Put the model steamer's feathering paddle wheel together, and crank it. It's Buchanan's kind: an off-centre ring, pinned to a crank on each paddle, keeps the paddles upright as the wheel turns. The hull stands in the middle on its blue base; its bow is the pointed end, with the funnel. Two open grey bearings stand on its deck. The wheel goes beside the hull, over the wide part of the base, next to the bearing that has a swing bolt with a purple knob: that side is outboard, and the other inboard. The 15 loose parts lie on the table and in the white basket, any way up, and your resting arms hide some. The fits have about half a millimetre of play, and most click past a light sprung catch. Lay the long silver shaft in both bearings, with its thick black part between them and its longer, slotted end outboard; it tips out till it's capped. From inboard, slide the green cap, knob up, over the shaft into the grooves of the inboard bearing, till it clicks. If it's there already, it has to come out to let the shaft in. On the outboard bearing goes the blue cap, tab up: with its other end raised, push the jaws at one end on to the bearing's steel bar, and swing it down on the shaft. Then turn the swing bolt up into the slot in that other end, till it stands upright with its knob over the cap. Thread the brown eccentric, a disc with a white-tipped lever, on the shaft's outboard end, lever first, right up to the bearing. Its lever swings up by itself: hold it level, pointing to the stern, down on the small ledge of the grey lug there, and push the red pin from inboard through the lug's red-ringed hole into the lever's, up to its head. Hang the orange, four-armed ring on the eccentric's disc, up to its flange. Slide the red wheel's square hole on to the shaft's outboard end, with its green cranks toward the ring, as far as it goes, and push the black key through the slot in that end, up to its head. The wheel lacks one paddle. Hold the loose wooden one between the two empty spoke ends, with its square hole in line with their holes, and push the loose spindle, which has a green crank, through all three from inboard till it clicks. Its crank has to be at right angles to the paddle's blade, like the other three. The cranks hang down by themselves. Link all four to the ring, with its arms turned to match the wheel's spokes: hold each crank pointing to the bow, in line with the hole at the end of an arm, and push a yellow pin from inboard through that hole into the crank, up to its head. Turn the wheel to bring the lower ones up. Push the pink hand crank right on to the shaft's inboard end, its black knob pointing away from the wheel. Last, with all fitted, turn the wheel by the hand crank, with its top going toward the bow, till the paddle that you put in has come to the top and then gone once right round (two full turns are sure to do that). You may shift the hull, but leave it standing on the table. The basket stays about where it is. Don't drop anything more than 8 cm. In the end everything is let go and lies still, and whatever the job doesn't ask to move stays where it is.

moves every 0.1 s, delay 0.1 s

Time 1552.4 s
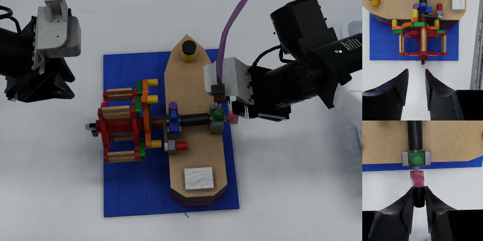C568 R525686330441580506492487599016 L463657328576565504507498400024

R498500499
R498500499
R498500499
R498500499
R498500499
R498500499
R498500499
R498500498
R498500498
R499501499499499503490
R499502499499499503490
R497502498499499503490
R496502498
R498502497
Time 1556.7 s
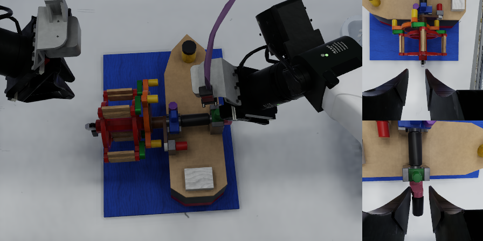C568 R519685330437578505490485598027 L463657328576565504507498400024

R519502501499503499500
R520502502499503500500
R519503501498502503500
R519503501499501506500
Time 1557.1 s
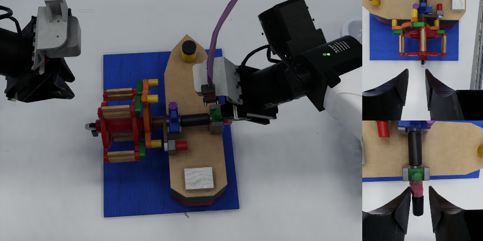C568 R519685330436577505491486599027 L463657328576565504507498400024

R518502501499500508500
R517501501500500509500
R514497500501499509500
R513497500502499508500
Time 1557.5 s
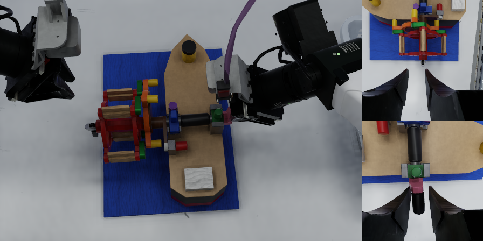C568 R521687330429570502492489599027 L463657328576565504507498400024

R513495500502500507500
R513495500503500505500
R513494500503500504500
R513494500503501503500
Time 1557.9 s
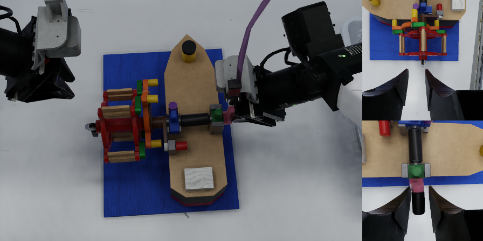C568 R521687330424565501491489599027 L463657328576565504507498400024

R514494501503501502500
R514494501503501501500
R514494501503501500500
R514495501503502499500
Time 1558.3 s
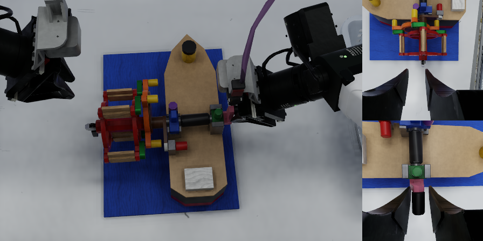C568 R521687330423564501491489599027 L463657328576565504507498400024

R514495501503502499500
R514495500503502499500
R514495500503502499500
R514495501503502499500
R514495501503502499500
R514495501503502499500
R514495501503502499500
R514495501503502499500
R513495500503502499500
R510495499
R506498497
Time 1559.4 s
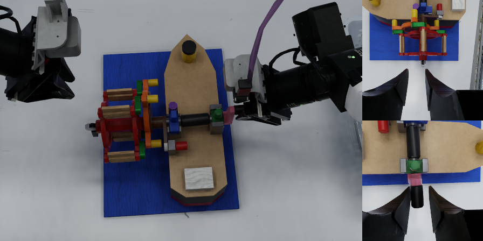C568 R523685331423563504493485599027 L463657328576565504507498400024

R503501497
R503503497
R503503497
R503503497
R503503497
R503503497
R503503497
R503503497
R503502498
